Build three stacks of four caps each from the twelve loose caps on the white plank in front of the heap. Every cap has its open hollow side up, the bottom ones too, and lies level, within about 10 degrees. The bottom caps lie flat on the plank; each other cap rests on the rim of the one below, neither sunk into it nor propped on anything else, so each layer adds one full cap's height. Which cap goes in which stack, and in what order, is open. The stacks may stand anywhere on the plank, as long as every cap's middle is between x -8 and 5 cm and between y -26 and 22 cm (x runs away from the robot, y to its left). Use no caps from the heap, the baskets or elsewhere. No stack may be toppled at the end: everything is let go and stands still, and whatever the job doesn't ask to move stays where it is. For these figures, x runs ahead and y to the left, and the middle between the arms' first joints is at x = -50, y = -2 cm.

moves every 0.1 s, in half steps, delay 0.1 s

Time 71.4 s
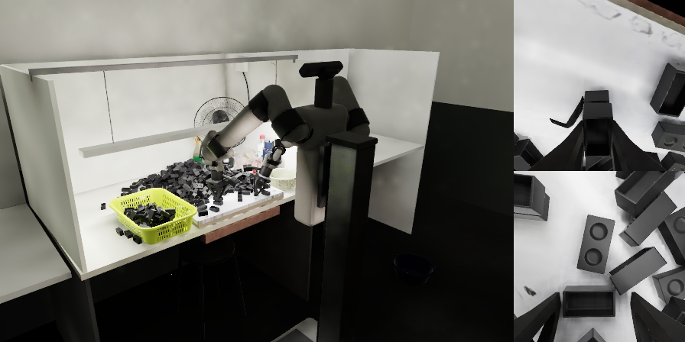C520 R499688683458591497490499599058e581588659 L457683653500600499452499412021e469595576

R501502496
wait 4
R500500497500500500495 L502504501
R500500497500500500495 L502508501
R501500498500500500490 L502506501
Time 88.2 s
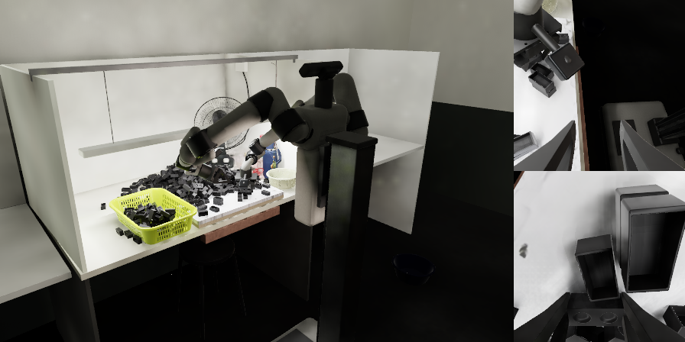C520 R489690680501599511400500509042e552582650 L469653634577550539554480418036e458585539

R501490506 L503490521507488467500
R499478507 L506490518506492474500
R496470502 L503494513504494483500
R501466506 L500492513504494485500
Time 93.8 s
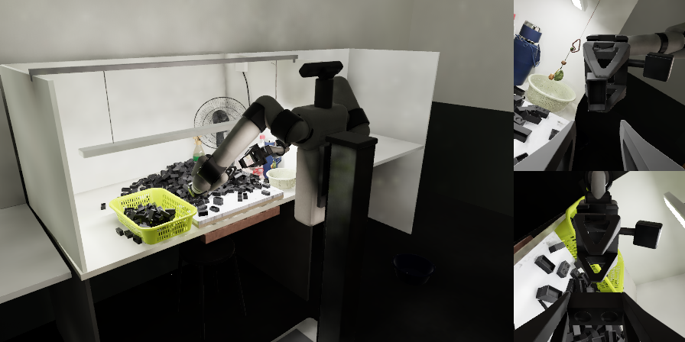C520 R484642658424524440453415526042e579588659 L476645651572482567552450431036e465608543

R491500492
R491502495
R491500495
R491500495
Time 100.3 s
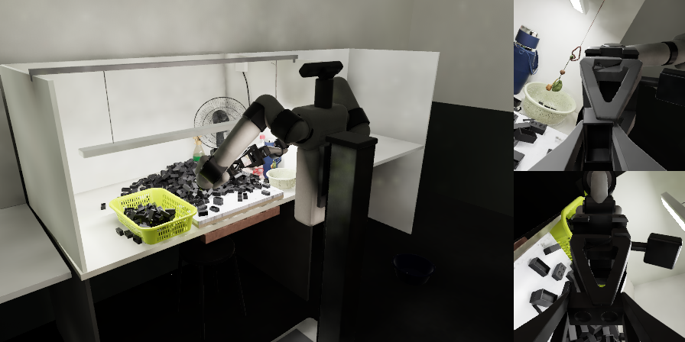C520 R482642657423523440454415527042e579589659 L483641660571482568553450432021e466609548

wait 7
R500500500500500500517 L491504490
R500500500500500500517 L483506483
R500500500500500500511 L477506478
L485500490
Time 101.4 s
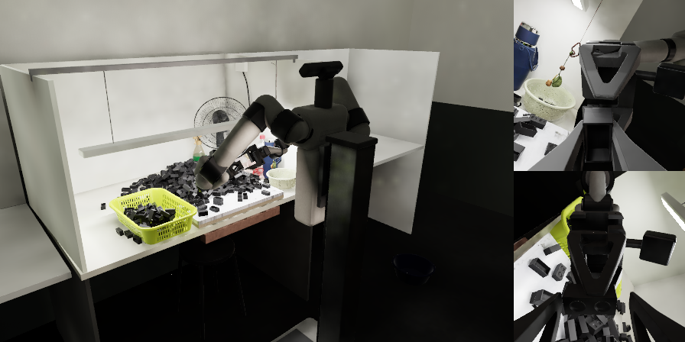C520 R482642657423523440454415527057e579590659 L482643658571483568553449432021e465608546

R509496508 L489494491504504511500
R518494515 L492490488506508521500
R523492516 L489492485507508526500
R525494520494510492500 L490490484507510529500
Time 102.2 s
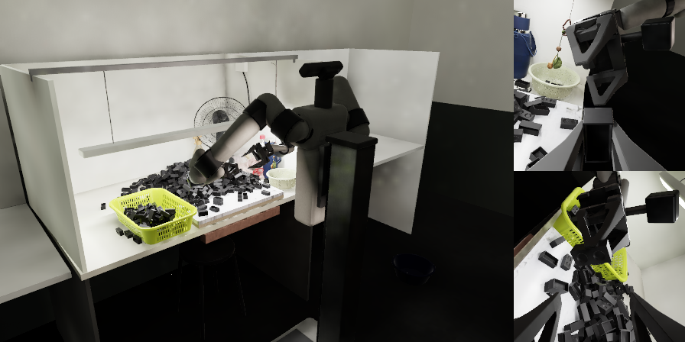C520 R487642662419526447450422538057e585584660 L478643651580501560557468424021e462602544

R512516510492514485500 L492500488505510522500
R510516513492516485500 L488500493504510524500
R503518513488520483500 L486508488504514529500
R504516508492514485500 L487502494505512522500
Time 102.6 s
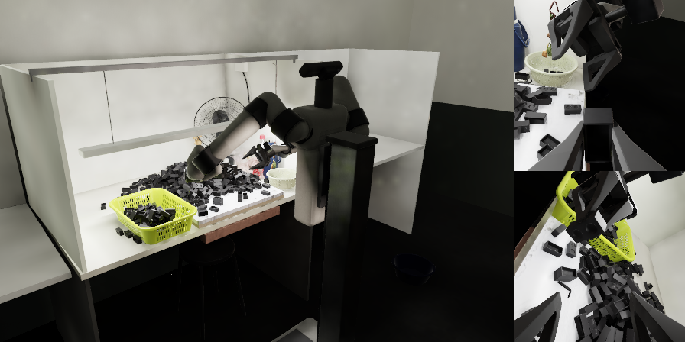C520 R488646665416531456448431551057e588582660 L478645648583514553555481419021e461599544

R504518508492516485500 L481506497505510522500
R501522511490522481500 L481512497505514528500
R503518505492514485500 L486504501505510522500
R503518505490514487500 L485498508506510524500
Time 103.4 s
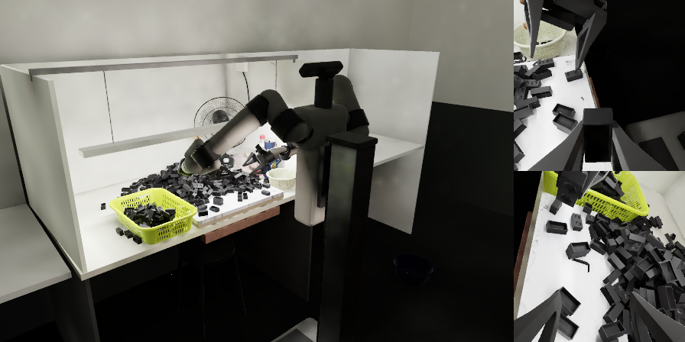C520 R488655668415546472451453573057e591578659 L473651645582541540543501410021e460596547

R501518506490516487500 L487502510505512522500
R500520500490514487500 L485500511505512522500
R497524500488520483500 L482508509505516528500
R497518500490516487500 L485502511506512521500
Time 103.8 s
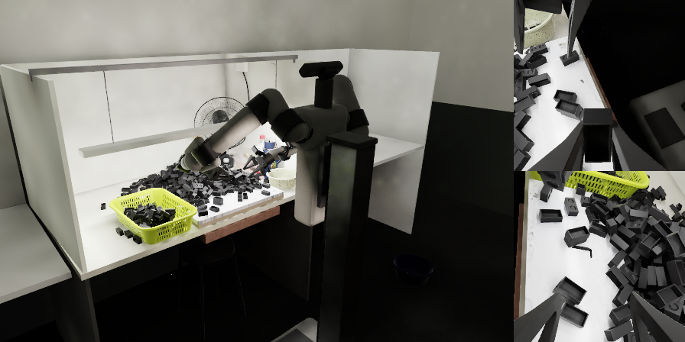C520 R489660671418554480457465583057e591577659 L470654645577554532532510406021e460595550

R494516501490514487500 L486500514506512521500
R495522503488520483500 L483508512504516527500
R493514496490514487500 L487504513503512521500
R491514495492516488500 L488500514503514521500
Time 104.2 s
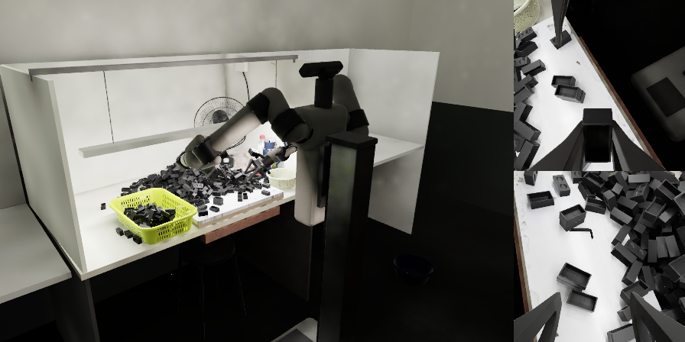C520 R489664672423562486465476591057e590577659 L468657645571566526521516403021e460594553

R495524503488522483500 L484508513504518527500
R493516499492516488500 L488502514503514521500
R491516498492516488500 L489502517503514521500
R493522505490522484500 L484508513503516528500
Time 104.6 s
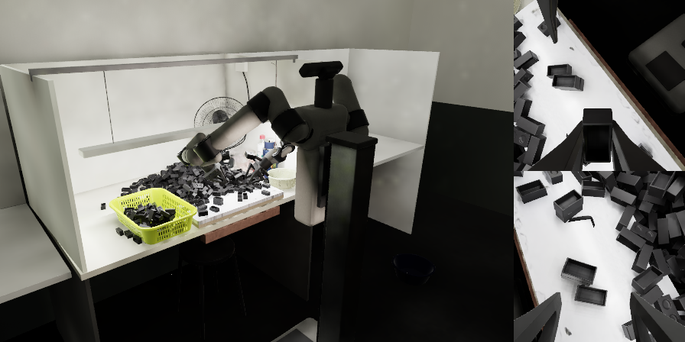C520 R489669672429570490474487596057e587578659 L466660646562576520507519402021e461593557

R490514502492516488500 L490504515503512521500
R489514501491516490500 L490500518505514519500
R496526507488522483500e484520500 L490508518502518525500
R498522506493518486500 L493506518502512520500
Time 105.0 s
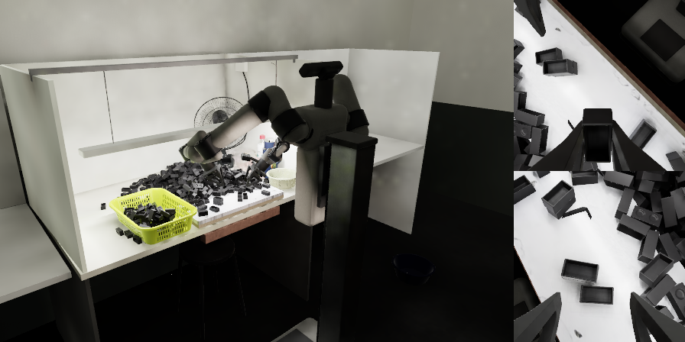C520 R488673672436576493486497599057e584579659 L463663646549586513493519402021e461592559

R497522497497508495500 L496502517503510515500
R502530501 L493506512502512517500
R503534505 L493508515502514520500
R497524503 L497502516503510515500
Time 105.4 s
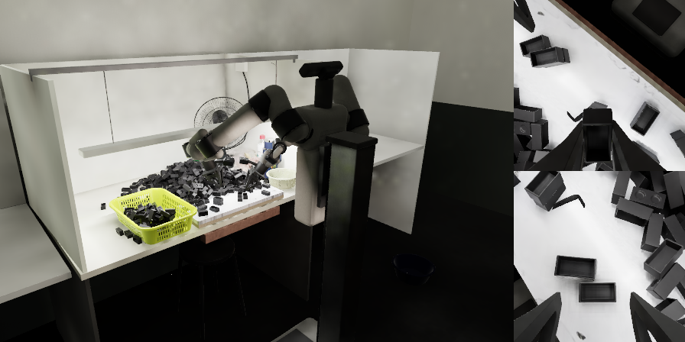C520 R488678672440579494492501600057e582583659 L461665647538592509482517403021e462591562

R496508502 L496506517502514520500
R493498502 L489510517501518527500
R493496505 L502502520502514517500
R493496505 L500502518500512516500
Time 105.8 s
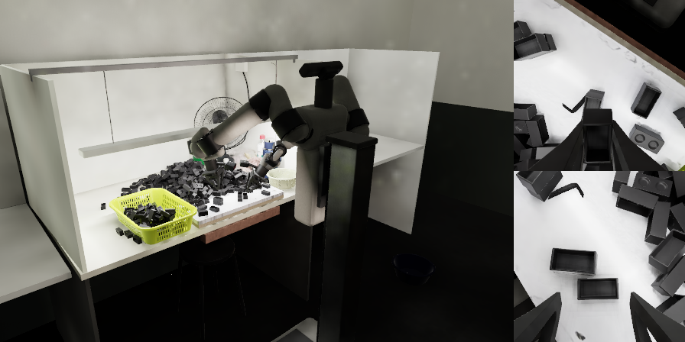C520 R489681672440580494492501600057e581584659 L459668649525597505470512405021e463591565

R493496505 L492506516501516521500
R495496503 L496508517499516520500
R496496505 L499506517500514518500
R497498503 L497506516500512518500
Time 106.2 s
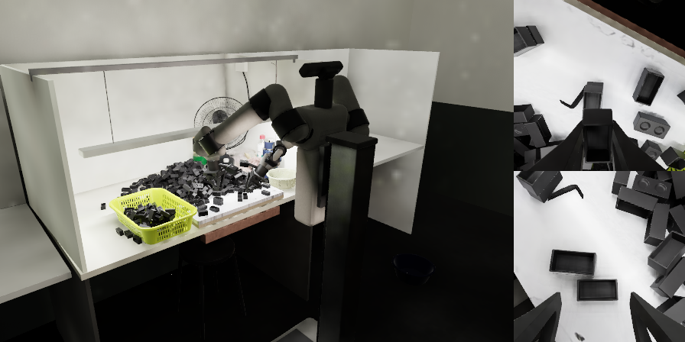C520 R488680672440580494492501600057e581584659 L457671650511599501459505409021e464590568

R496498502 L497504516500510516500
R497498503 L500500518501510514500
R497498503 L502496517501506508500
R497498503 L501500514
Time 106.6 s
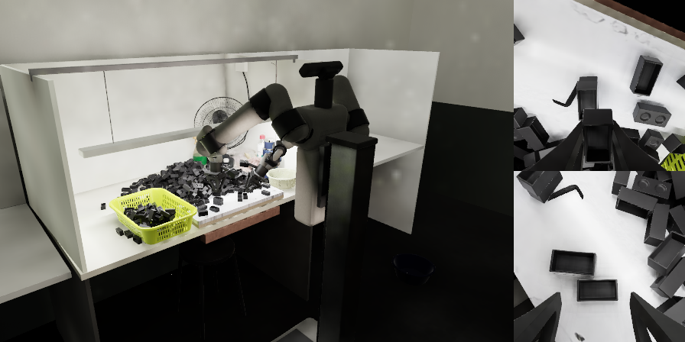C520 R488680672440580494492501600057e581584659 L456673650500600498452499412021e465590570

R497498503 L503500513
R497498503 L499502510
L499504510
L499506510
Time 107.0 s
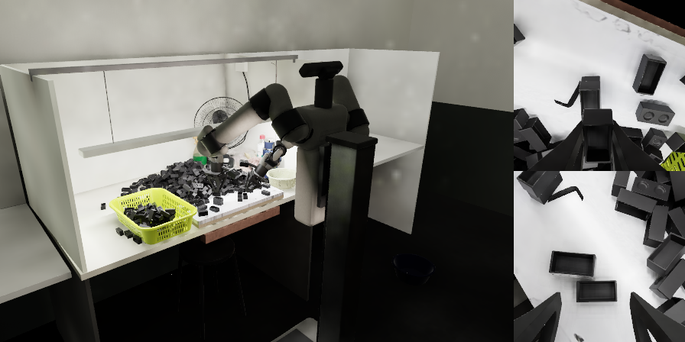C520 R488680672440580495492500600057e581584659 L456673651499600498452498412021e465591571

L502506510
L504506508
L502506510
L502506510
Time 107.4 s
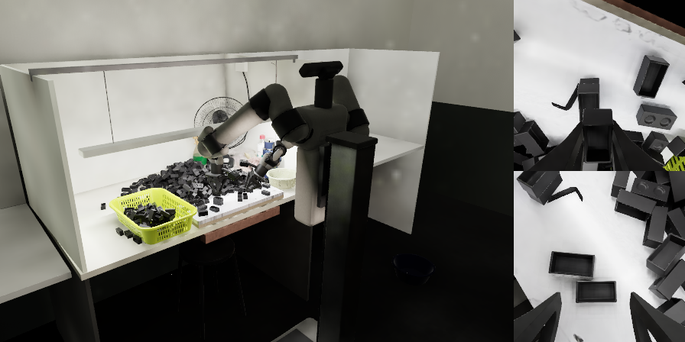C520 R488680672440579495492500600057e581584659 L456675651499600498452498412021e466591571

L502506510
L502504510
L504500511
L501498511
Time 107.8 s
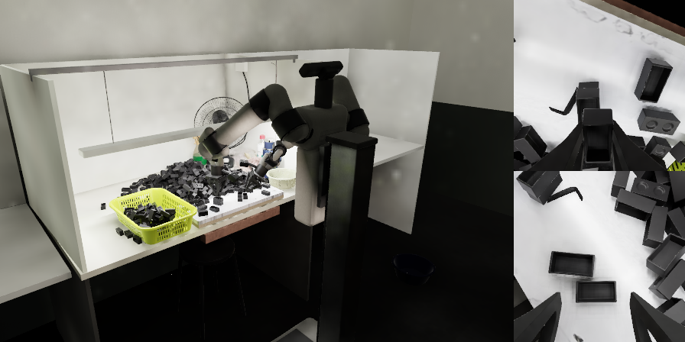C520 R488680672440579495492500600057e581584659 L457677651499600498452497412021e466592572

L501496511
L501496511e501508498
L502494510
L504496508
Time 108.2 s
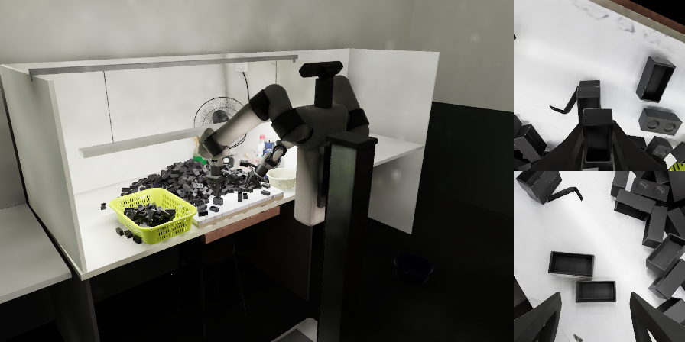C520 R488680672440579495492500600057e581584659 L456678651499600498453498412021e466593572

L505494507
L501494506
L501494506
L502494507
L502494507
L501494506
L501496506
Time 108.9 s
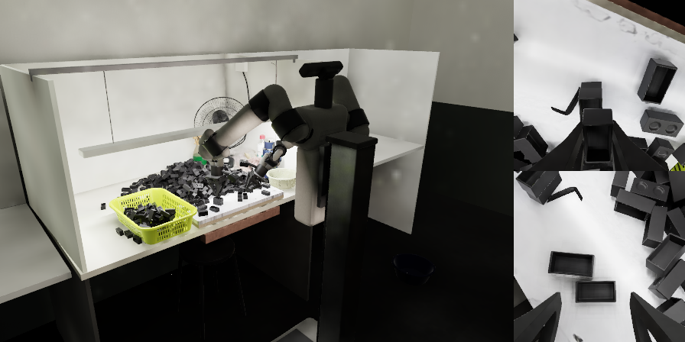C520 R488680672440579495492500600057e581584659 L456678651500600499453499412021e466594572

L501496506
L501496506
L499496504
L499496504
L499496504
L499496504
L499496504
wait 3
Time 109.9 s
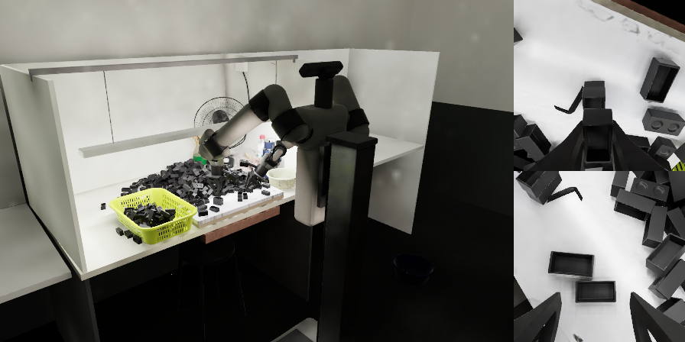C520 R488680672440579495492500600057e581585659 L457677652500600499452499412021e466594572

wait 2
R497506500 L502504501
R496512499 L502508501
R494514495 L503508503
R492510494 L501510498
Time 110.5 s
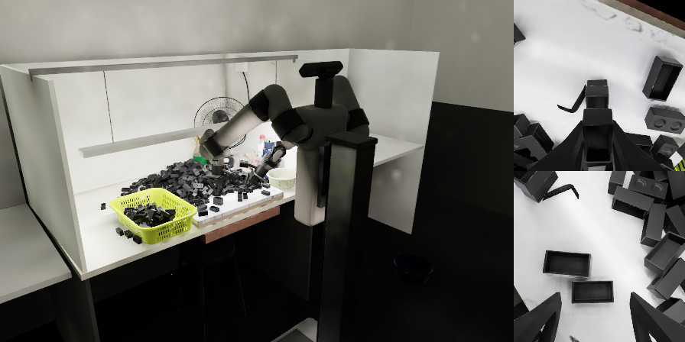C520 R488682673440580495492500600057e580585659 L457677653499600499452499412021e467594572

R493508496 L501512498
R494504498 L500510497
R497506497 L501508498
R498508496 L500506500
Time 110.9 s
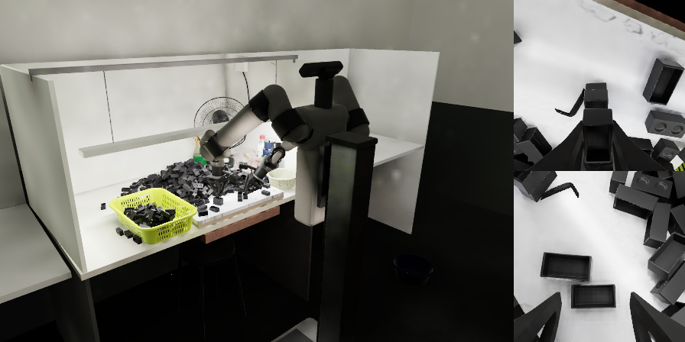C520 R487683673440580496492500600057e579587658 L457678652499600499452498412021e467594573

R498510496 L500506500
R498510493 L502506501
R497508495 L502506501
R497508495 L502506501
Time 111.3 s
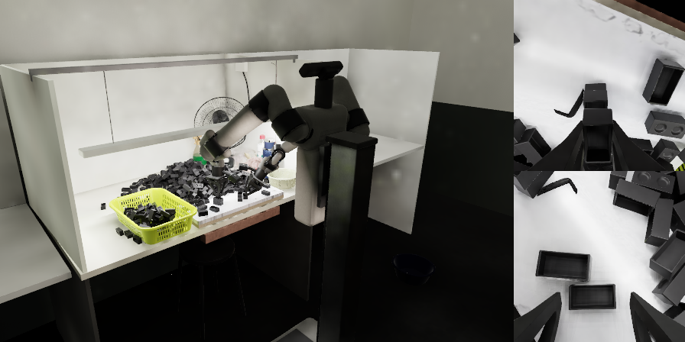C520 R487685673440580496492499600057e579588658 L457679652499600498452498412021e467595573

R498508496 L500508500
R498508496 L500508500
R498508496 L502506501
R497508495 L502506501
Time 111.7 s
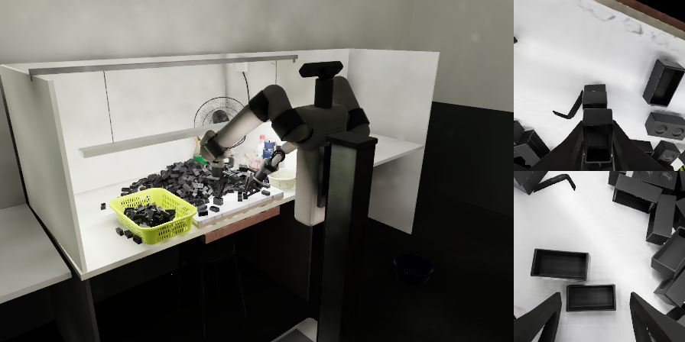C520 R487687673440580496493499600057e578589658 L457679652499600498452498412021e467595573

R498508493 L502506501
R498504493 L502506501
R498500493 L502504501
R497500495
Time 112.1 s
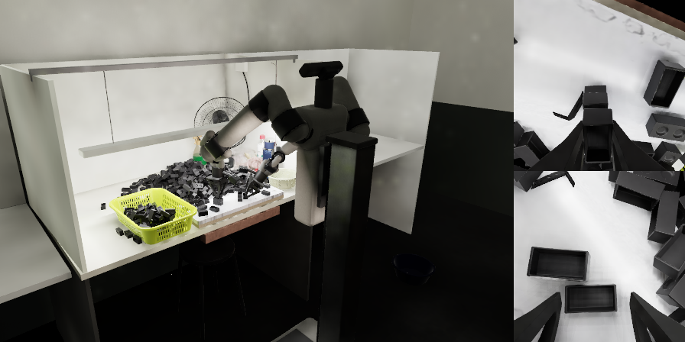C520 R487688673440580496493499600057e578590658 L457680652499600498452498412021e467595573

R497500495
R497500495
R498500493
R498500493
R501500496
R499500494
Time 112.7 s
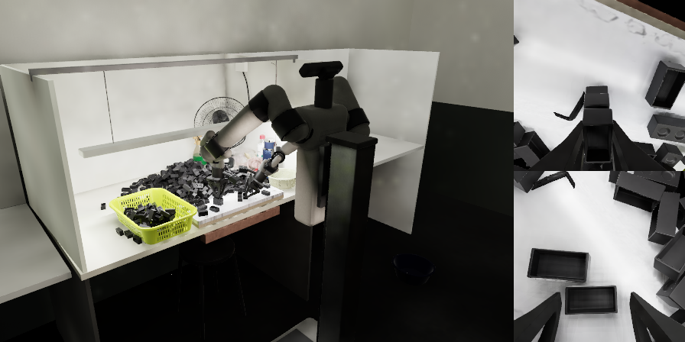C520 R487688673439580496493499600057e578590658 L457680653499600499452499412021e468595573

R501500496
R499500494
R499500494
R501500496
R501500496
R499500494
R499500494
R499500494
R499500494
R501500496
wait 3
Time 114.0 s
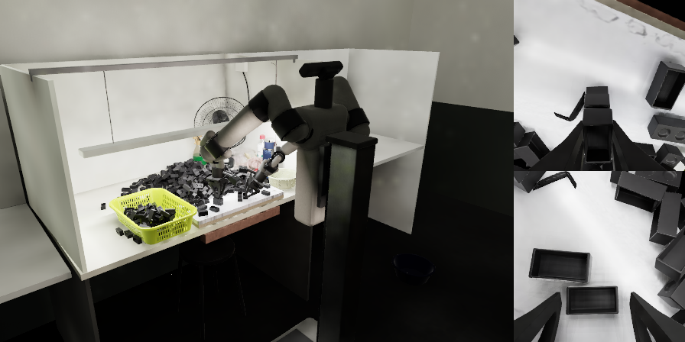C520 R487688673439579496492500600057e578590658 L457680653499600499452499412021e468595573

R500500497500498500495 L500504500
R498500499500498500495 L500508500
R500500500500500500490 L500510500
R500500500500500500490 L503504503
R500500500500500500490
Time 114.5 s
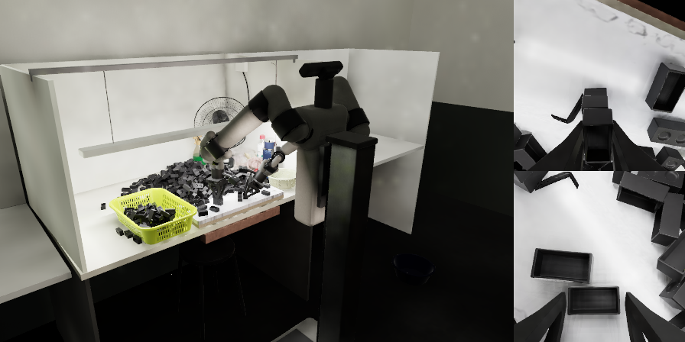C520 R487688672439579495492500600047e578590658 L457681652500600499453499412021e468596574

R500500500500500500490
R500500500500500500490
R500500500500500500490
R500500500500500500495
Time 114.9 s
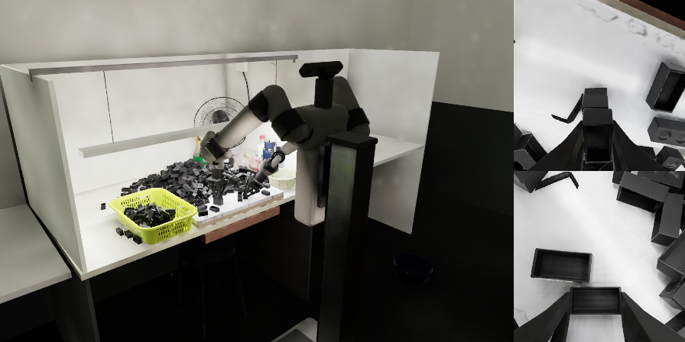C520 R487688672439579495492500600041e578590658 L457681652499600499452499412021e468596574

R500500500500500500495 L502502501500502500538
R500500500500500500495 L502502501500502500538
R500500500500500500505 L501500498500500500525
L498498499500500500506
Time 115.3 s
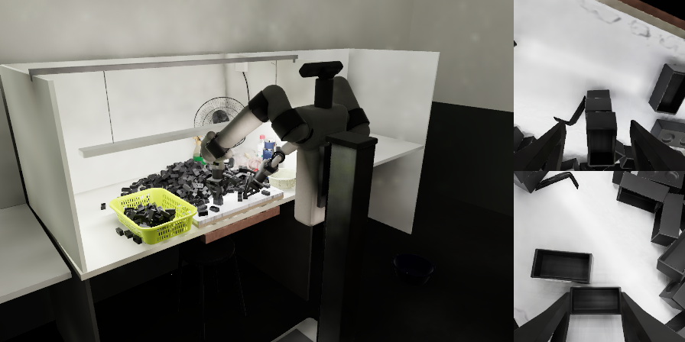C520 R487688672439579495492500600041e578590658 L458682653500600499452499412055e468596574

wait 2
L498496499
R503496503 L495494496
R506494505 L491492495
R505468504 L489466494
R502442504 L494440495
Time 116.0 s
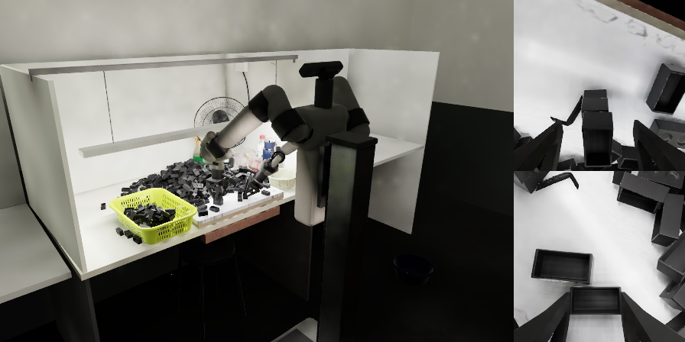C520 R487687672439579495491500600041e578589658 L457681652500600499452499412058e467595573

R498430496502506501500 L470434483505510509500
R499438489501512498500 L450448466509516518500
R503464481500510497500 L448478459506512515500
R503484484500508497500 L460496464502510510500
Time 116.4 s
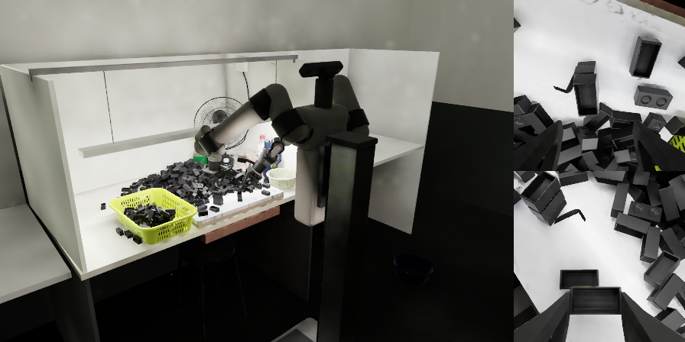C520 R484674670437578497495500600041e581582659 L452670650495600505447501415058e463589567

R506496489501508496500 L475502477502510507500
R503492487501506498500 L481500482502510507500
R502490486501506498500 L480500481502510507500
R502492488500506497500 L479502478501508506500
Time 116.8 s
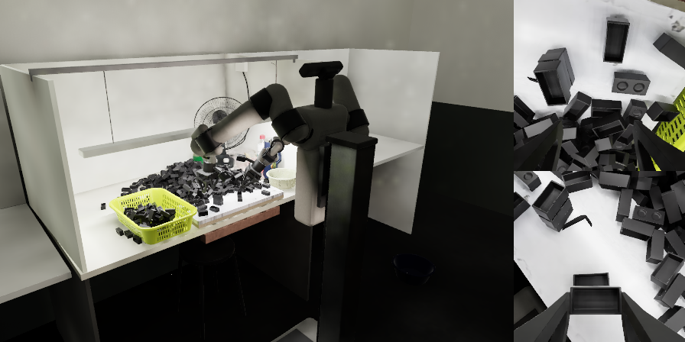C520 R484672667437578499499500600041e582582659 L446670646490599508442501419058e461588563

R504504495 L483508480502506504500
R506512499 L487512484503508505500
R504516501 L490514484501508506500
R506518499 L491514482499508504500
